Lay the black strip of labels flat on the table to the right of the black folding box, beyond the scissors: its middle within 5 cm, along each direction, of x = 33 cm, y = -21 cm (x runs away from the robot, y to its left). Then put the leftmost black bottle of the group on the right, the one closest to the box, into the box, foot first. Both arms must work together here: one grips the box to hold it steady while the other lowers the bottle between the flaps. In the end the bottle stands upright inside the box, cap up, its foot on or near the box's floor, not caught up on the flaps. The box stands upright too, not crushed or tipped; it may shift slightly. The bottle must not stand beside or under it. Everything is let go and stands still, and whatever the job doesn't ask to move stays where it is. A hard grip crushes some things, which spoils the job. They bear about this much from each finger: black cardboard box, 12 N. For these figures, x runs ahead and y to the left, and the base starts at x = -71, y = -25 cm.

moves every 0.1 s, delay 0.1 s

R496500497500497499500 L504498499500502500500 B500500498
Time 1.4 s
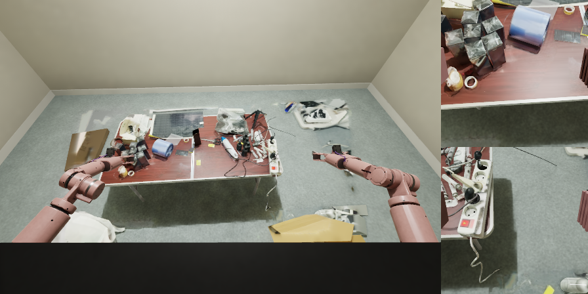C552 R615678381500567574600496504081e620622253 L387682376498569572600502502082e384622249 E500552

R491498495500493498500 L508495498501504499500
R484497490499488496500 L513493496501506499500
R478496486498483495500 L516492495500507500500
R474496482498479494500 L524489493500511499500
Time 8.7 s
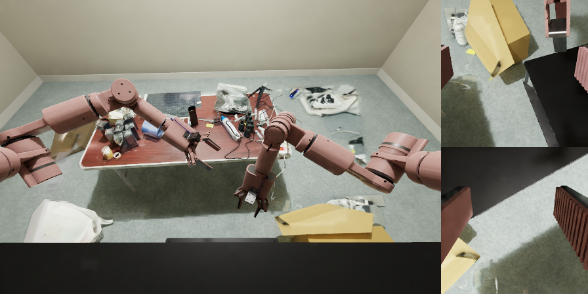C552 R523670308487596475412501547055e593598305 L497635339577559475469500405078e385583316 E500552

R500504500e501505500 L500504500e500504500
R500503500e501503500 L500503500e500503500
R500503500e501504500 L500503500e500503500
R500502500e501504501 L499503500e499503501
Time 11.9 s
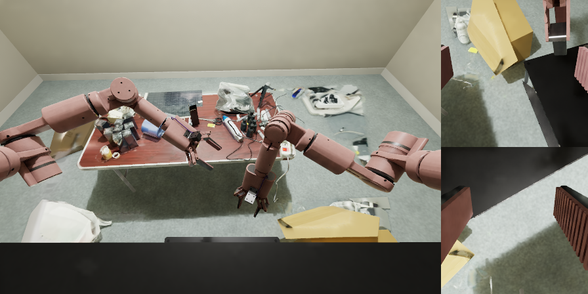C552 R523669308487596475412501547055e593598305 L498635339577559475469500405078e385582317 E500552

B519506506
B519505506
B519505506
B519505506
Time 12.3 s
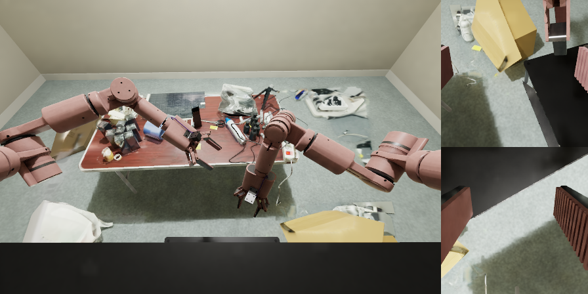C552 R523669308487596475412501547055e593598305 L498635339577559475469500405078e385582317 E500552

B519506506
B520506506
B520506506
B520506506
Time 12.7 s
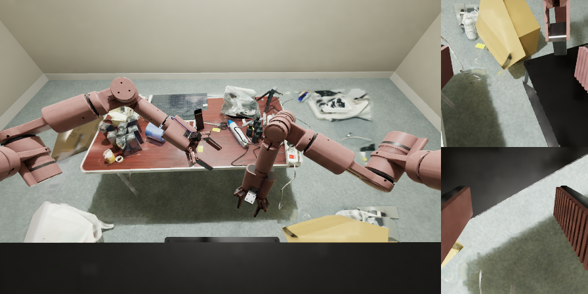C552 R523669308487596475412501547055e593598305 L498635339577559475469500405078e385582317 E500552

B520506506
B519506506
B519506506
B519505506
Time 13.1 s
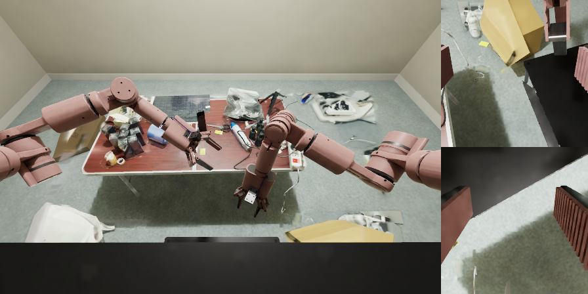C552 R523669308487596475412501547055e593598305 L498635339577559475469500405078e386582317 E500552

B519505506
B519505506
B519506506
B519506506
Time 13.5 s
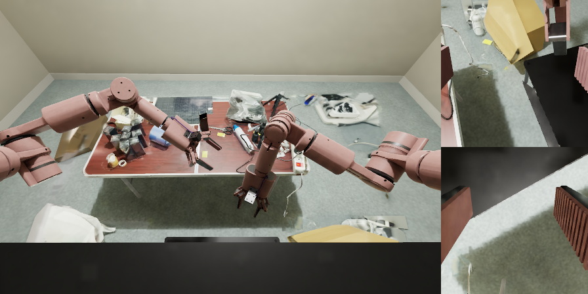C552 R523669308487596475412501547055e593598305 L498635339577559475469500405078e385582317 E500552

B519506506
B520506506
B520506506
B520506506
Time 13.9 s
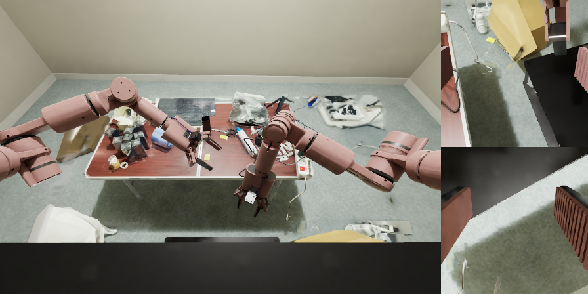C552 R523669308487596475412501547055e593598305 L498635339577559475469500405078e385582317 E500552

B519506506
B519505506
B519505506
B519505506
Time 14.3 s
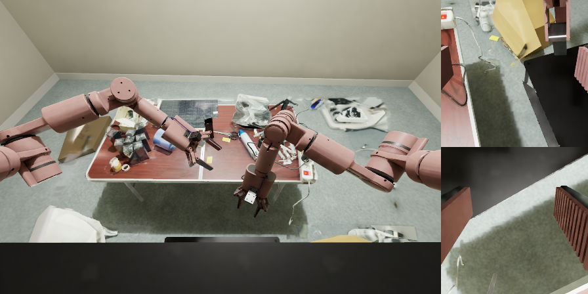C552 R523669308487596475412501547055e593598305 L498635339577559475469500405078e385582317 E500552

B519506506
B519506506
B519506506
B520506506
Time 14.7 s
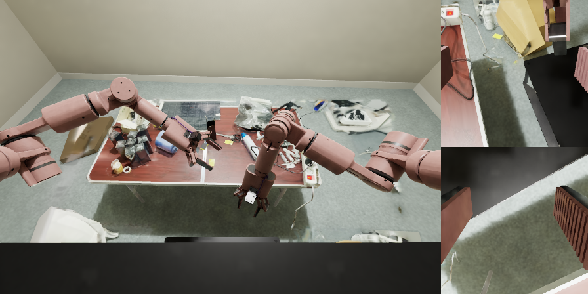C552 R523669308487596475412501547055e593598305 L498635339577559475469500405078e385582317 E500552

B520505506
B520505506
B520505506
B519506506
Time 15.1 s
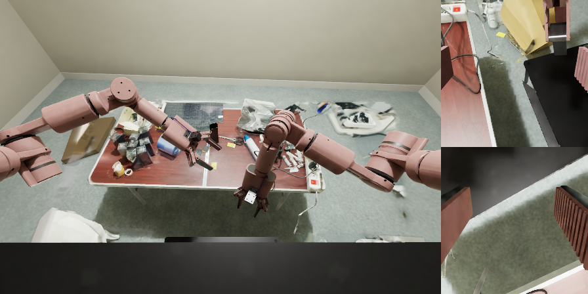C552 R523669308487596475412501547055e593598305 L498635339577559475469500405078e385582317 E500552

B519506506
B519506507
B519506506
B519505506
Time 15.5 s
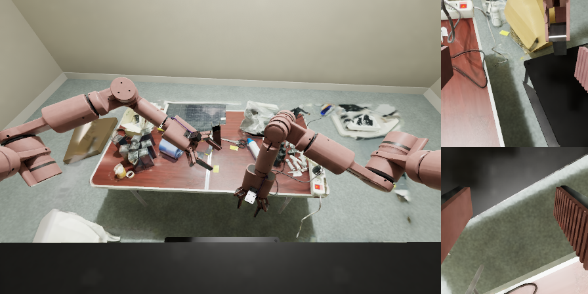C552 R523669308487596475412501547055e593598305 L498635339577559475469500405078e385582317 E500552

B519505506
B519505506
B519506506
B520506506
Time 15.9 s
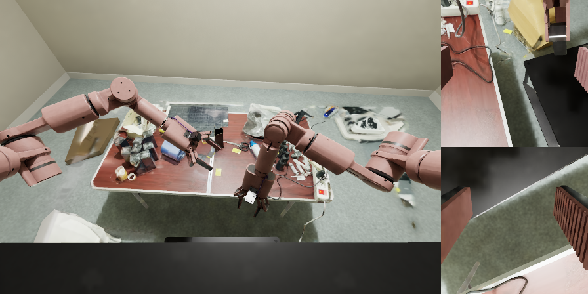C552 R523669308487596475412501547055e593598305 L498635339577559475469500405078e385582317 E500552

B520506506
B520505506
B520505506
B519505506
